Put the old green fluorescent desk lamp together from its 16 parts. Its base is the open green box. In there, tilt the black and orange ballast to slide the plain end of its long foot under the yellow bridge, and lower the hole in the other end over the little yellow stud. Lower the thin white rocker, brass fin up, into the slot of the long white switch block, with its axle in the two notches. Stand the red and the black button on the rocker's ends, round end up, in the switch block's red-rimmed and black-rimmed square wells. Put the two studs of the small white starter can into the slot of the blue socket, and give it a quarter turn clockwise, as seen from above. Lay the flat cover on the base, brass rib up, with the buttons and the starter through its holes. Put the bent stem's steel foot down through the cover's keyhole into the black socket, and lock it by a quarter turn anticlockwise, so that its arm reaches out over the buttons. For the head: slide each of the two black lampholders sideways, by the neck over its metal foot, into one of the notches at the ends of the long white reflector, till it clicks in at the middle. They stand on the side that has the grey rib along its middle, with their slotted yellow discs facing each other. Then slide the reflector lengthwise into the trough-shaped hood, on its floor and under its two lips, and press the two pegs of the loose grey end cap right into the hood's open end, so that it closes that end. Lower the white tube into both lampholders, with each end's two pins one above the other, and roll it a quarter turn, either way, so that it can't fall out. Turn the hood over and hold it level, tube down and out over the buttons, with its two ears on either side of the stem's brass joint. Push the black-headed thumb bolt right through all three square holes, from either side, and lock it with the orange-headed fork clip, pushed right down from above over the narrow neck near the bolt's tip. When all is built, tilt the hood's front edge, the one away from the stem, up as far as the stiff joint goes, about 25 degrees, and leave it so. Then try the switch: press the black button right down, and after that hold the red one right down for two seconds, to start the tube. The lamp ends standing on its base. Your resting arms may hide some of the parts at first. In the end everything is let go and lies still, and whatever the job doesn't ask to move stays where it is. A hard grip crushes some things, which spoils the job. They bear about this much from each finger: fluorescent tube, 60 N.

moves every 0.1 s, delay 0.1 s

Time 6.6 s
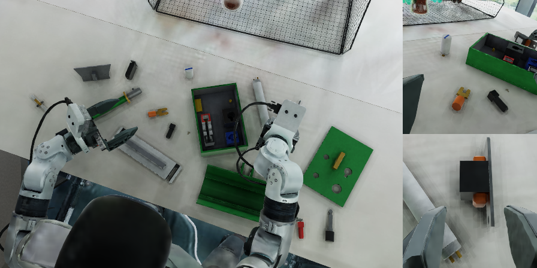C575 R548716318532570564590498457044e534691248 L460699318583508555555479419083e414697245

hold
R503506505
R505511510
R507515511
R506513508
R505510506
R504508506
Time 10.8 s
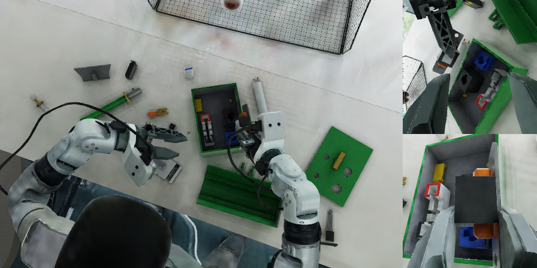C575 R516706306448552567585542533029e545687235 L494692294585553499450580466043e417689272

R458492456497478520490 L512507494517512512500
R464491460497481518490 L508506496512509509500
R474492470498486514490 L504504499506504505500
R481494477498490512490 L502501501503501502500
R489495487499495508490 L500500502
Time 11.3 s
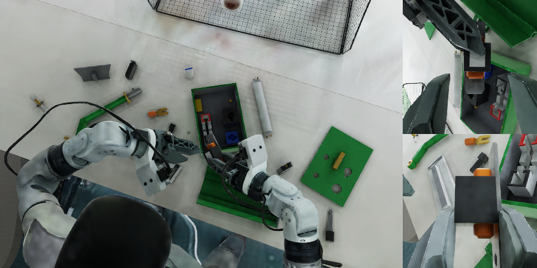C575 R504704293426543551566558547029e546688228 L497695291579561498439578483043e420687278

R495495494500498505490 L500499502
R498495498500499503490 L501499502
R498496499 L501499502
R498496499 L500499502
R498496499 L500499502
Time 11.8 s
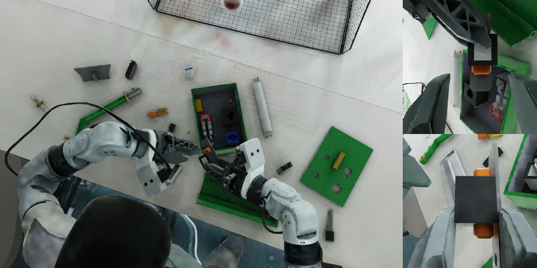C575 R503704291423541549563561548029e546688228 L497695291579561498439578483043e421687278

R499497499
R500498500
hold
hold
hold
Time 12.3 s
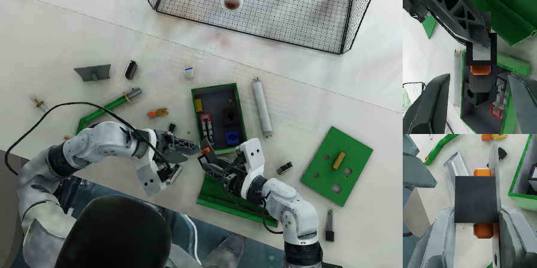C575 R503703291423540549563561548029e546688227 L497694292579561498439578483044e421687278

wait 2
L505505499500500501506
L510510499500499501506
L511513498
L507510499
L506508499
L507507499
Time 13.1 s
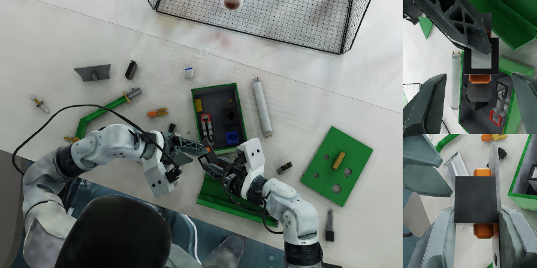C575 R503703291423540549562561548029e546688227 L501698292578562499439577483049e424689279

L508506499
L507506499
L507506499
L507507499
L505505498
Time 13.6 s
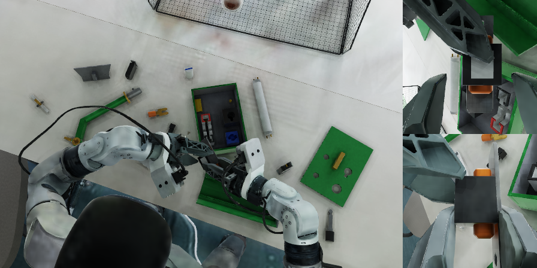C575 R503703291423540549562561548029e546688227 L503700292578562499439577483049e425690279

L503503498
L502501498
L501500498
L501500498
L501500498
L501500498
hold
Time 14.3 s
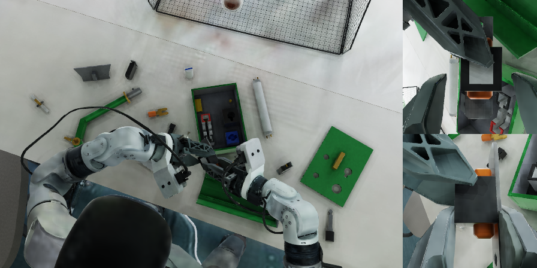C575 R503703291423540549562561548029e546688227 L504701292578562499439577483049e426690279

hold
L501499499500500500466
L501499499499500500466
L500500500500500500480
L500499500500500500488
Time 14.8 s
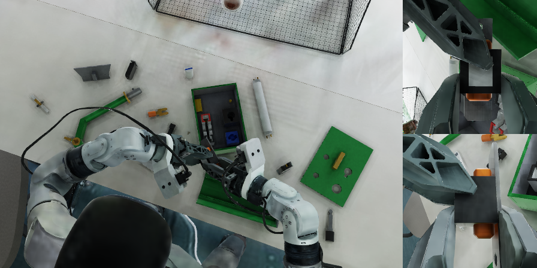C575 R503703291423540549563561548029e546688227 L504701292578562499438577483028e426690279

L500499500500500500488
L500500500500500500488
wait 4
R500500500500500500514
R500500500500500500508
hold
hold
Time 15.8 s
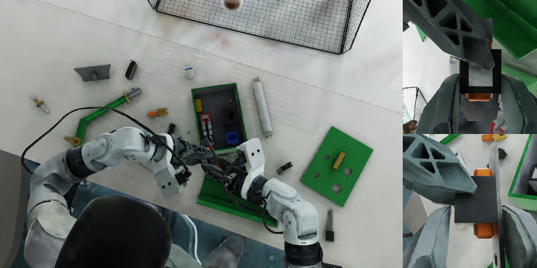C575 R503703291423540549562561548036e546688228 L504701292578562499438577483028e426690279

hold
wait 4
R505497500501498500500
R509494500501495500500
R514492501502491500500
R514492500502487500500
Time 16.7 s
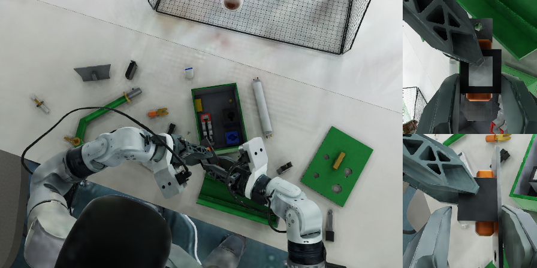C575 R506700291418537543557562554036e548684230 L504701292578562499438577483028e426690279

R513494500502485501500
R513496499502484500500
R512497499502484500500
R512498499502483500500
R529494499501494499500 L500499504494495499490
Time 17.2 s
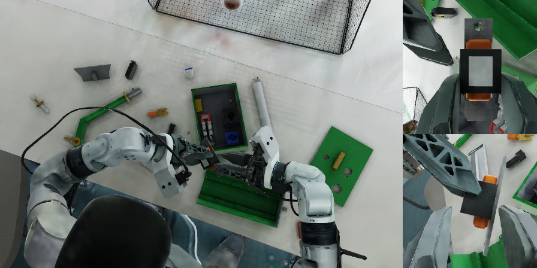C575 R509696290409533524540561568036e552677234 L504701292578562499438577483028e427690279

R547490499501506498500 L501497508488490499490
R558487499501517497500 L502496518480482498490
R559484500503522498500 L502498527475477498490
R560483500504525498500 L502499536473474497490
R560482501505526498500 L502500541472474497490
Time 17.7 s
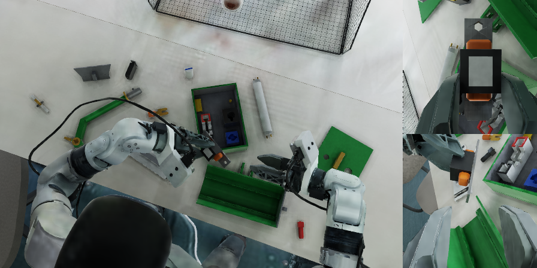C575 R534693289419536546557560555036e555671229 L506699301581559502453567443028e431691280

R555484502504524498500 L502502545472474497490
R551485502504521498500 L503504547471475497490
R539488501503515498500 L502506546471475497490
R530491500502510498500 L502506546471475497490
R517494500501505498500 L502509542471474497490
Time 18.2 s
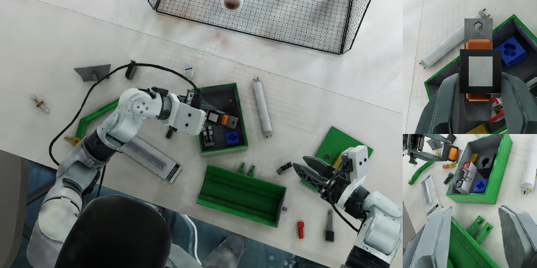C575 R551689289432534565569558542036e556668224 L508700321582557508485536408028e440689284

R510497500501503498500 L502511539471474497490
R506498500e502492498 L500520529475478497490
R505497500e502491498 L499527521478481498490
R504498500 L500526512485487498490
R503498501 L501520508490491499490
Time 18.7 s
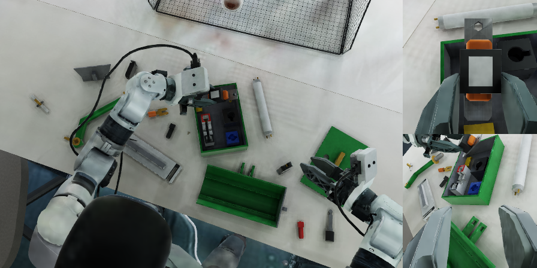C575 R552689289433535565570558542036e557666224 L509709332581558513513504401028e447687286

R503498501 L501510504496496499490
R503498501 L502502501
R502499500 L503496500
L503497499
L503497499
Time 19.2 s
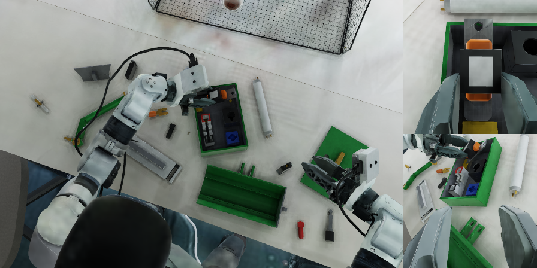C575 R553688290434535566571556542036e557666224 L508713333580558515518500402028e449687285

L503497499
L503497499
L502498499
L501498500
hold
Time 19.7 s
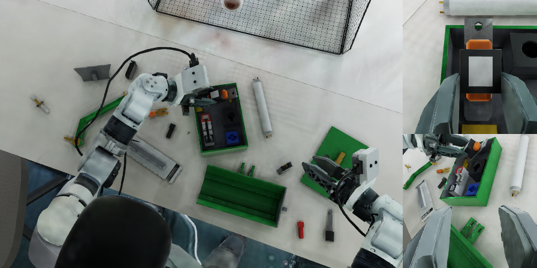C575 R553688290434535566571556541036e557666224 L509712333581557515517500402028e449687285

hold
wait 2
L500503499
L500505499
L500507499
L499509498
